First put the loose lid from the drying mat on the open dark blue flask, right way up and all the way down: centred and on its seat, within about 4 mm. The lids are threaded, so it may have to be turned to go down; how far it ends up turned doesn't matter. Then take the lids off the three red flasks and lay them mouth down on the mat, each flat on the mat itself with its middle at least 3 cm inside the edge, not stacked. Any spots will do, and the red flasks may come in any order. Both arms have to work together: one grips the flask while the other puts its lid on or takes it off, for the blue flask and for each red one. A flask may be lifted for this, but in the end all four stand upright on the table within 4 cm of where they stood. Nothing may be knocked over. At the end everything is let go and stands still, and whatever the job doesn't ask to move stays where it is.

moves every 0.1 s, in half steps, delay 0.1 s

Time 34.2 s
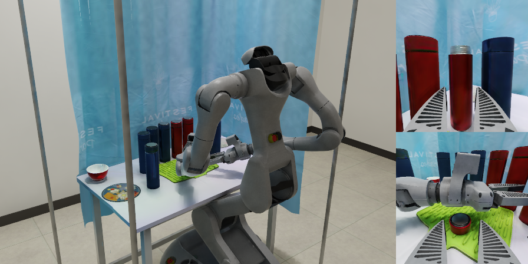C520 R506713715410537524526500597075e639652636 L501702766527500596596501473066e484662610

R519438503500500503500 L481506466498498499507
R509444508 L483506473
R500444513500500503500 L485504474498498499505
R492440519500500506500 L483502473500496500505
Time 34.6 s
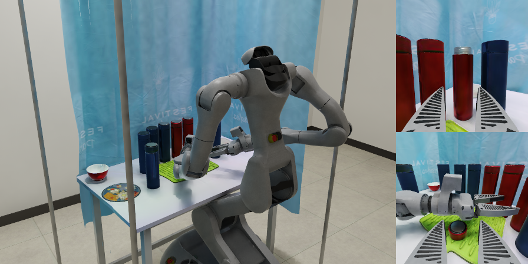C520 R509701716410535525526500597075e643648634 L498702760526500597597501474073e484663603

R489438522500500506500 L483502473498494499500
R488436527502500504500 L482500469498492499500
R486432530502500504500 L483500465498490499500
R488452521 L489504473498494499500
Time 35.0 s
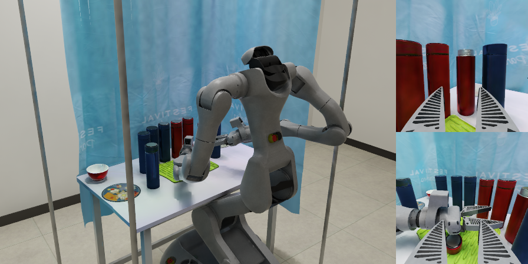C520 R508689722409532525527501596075e643650636 L495701755522500598598501478076e485664596

R487456525502500504500 L492504470498492499505
R483448536 L484500463500488500505
R478444544 L488502456498486499500
R477446546502500504500 L486500454498486499500
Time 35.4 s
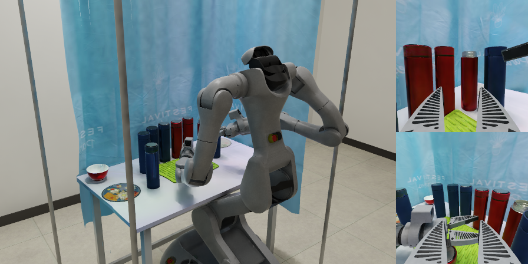C520 R505679728408531525527501596075e640654642 L492701748514499599599500486080e487665588

R475452552 L489502454497486500500
R474456556 L489504454497486500500
R473462561 L489502454498486499500
R474468562 L489502454498486499500
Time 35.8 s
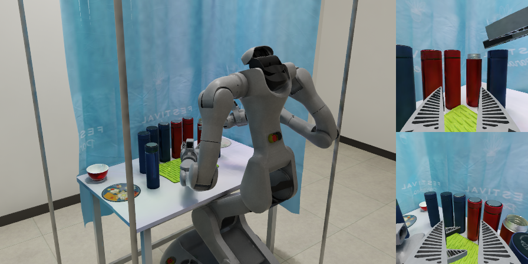C520 R500671738408529526527501596075e633660653 L489700740504499600600500496080e492665578

R473476566501500498500 L490500455500486500505
R472482568 L490498455499486502505
R472486568500500497500 L488496456500486500500
R472490568 L488498456498486499500
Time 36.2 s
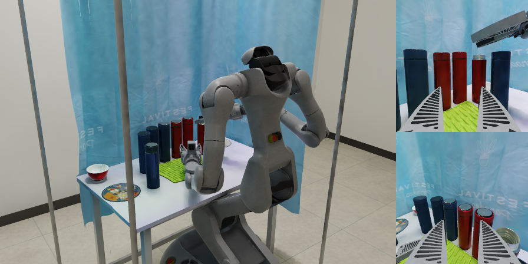C520 R495667751408530526527501596075e625665667 L486699731494499600600501506083e497663570

R471492562500500497500 L491498458498488499500
R478496552 L493500465498490499500
R481496541501500498500 L493500471499490502500
R489500522 L496498483
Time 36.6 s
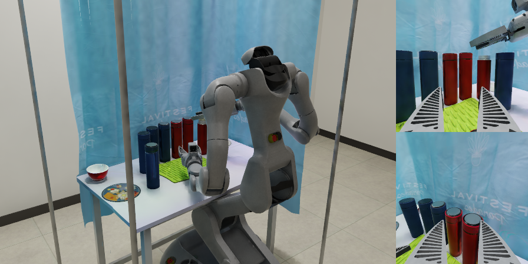C520 R490667764409532526528501596075e617666679 L483698723484500599599501516083e501662563

R490500518 L496498486500496500500
R489502519500500497500 L493496486501496498500
R490498521 L495496488500496500500
R493498518 L493496489500496500500
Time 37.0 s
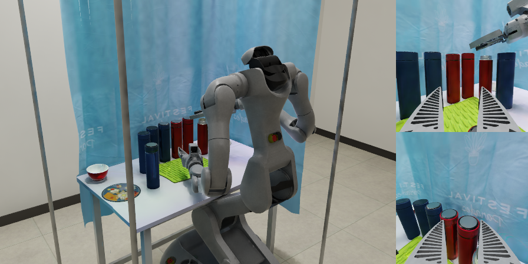C520 R489667767409533526528500596075e615666683 L483698721482500598598501518083e503661561

R494502513 L495500491
R495502512 L496500492500496500500
R494500510 L496498492
R494500510 L498498493
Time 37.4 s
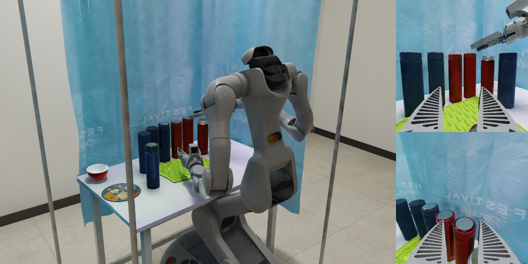C520 R488667770409533526528501596075e613665686 L482698719480500598598501520083e504661560

R494500510500498497500 L495496493500496500500
R496498507 L497496495
R499498504
hold
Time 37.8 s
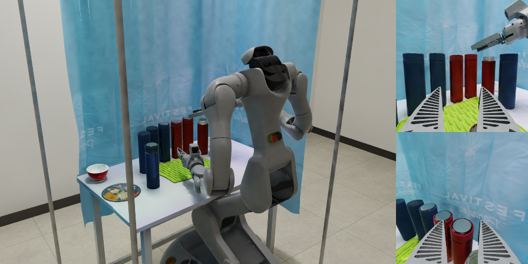C520 R487667771409534525527500596075e612665688 L482697718479499598598500521083e505660559

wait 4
R494510500
R490518502
R484526507
R481532510
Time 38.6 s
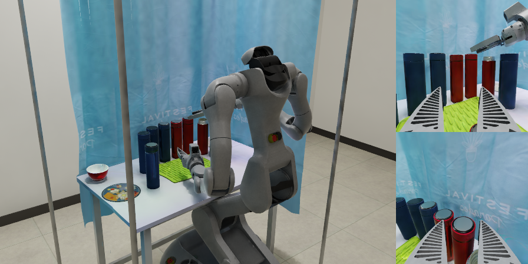C520 R485670771409535524526501596075e612665688 L482697718478500598598500522083e505660559

R487522510
R491514511
R489514509
R494508508502502501460
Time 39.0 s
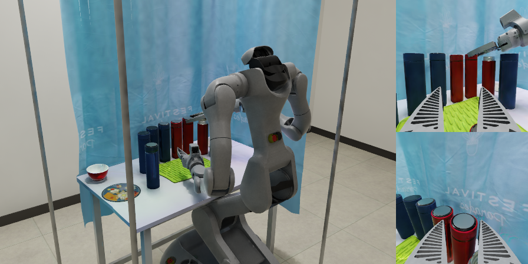C520 R483675772409535524526501597075e611666688 L482697718478500598598500522083e505660559

R499500507502502501460
R500498506502502501460
R500498506502502501460
R500486506503502500460
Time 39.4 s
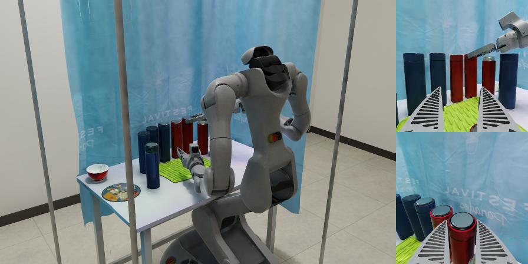C520 R482675772409534525527501596061e610666688 L482697718478500598598501522083e505660559

R500474503
R500468503
R500470503
R499480502
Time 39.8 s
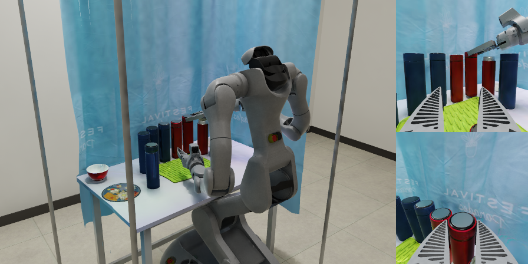C520 R482672772410535526527500596061e609666688 L482697718478500598598501522083e505660559

R499488502
R500492503
R499492502
R500494500
R500494500
R500496500
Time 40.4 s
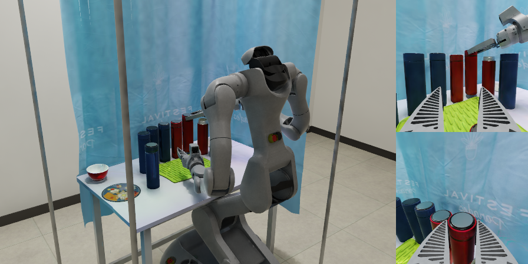C520 R482671773410534526527500596061e609665689 L482697718478500598598501522083e505660559

hold
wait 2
R505498488
R511496475500502500490
R517500452497506500490
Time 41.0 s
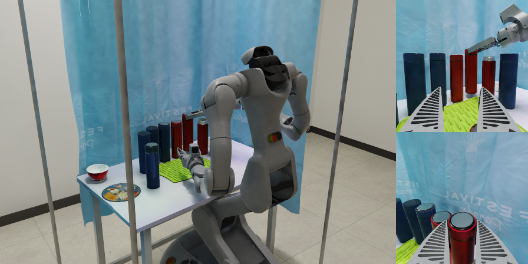C520 R483669772410534526528499596061e610666687 L482697718478500598598501522083e505660559

R520502436497506500490
R509506427497506500490
R502508429498508499490
R492510425498510499490 L499500507500492500500
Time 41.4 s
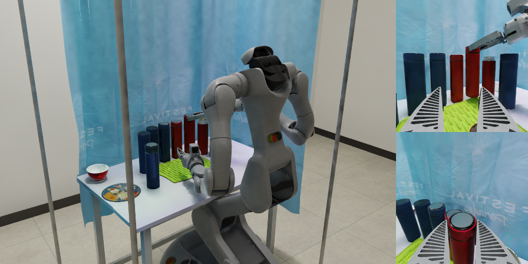C520 R485668758411533531533500594061e613667675 L482697718478500598598501522083e507661560

R485510430498510499490 L500500513500482500500
R481508432498510499490 L506502524500472497500
R483508436500510500490 L505504528500464497500
R482506435499510502490 L498502540500466497500
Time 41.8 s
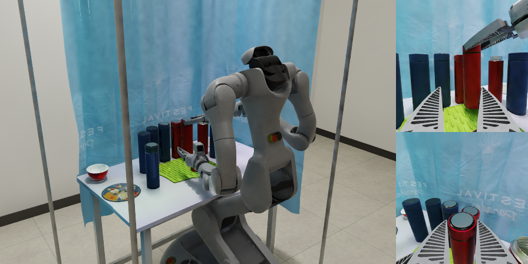C520 R481669745413534537539500592061e613668664 L482697721463500593593501537083e513663564

R480506436499510502490 L488498552501470498500
R484504450500508500490 L482494550503482500494
R490502465500506500490 L481494544501494498494
R497500485 L487494525500500500460
